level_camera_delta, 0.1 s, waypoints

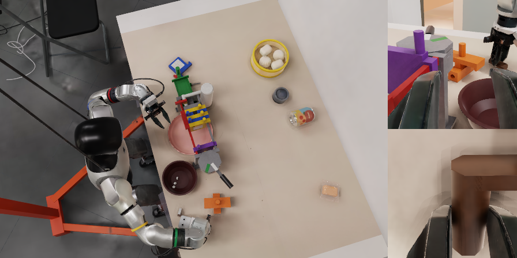R 44 1398 26, 15 99 -4, 27 0 96, 17. L -110 1219 408, 60 -5 -80, -80 0 -60, 27. Camera 1413, 0 95 30, 100 0 0

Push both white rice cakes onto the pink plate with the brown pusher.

R500500500500499500483 L502498502501500501501
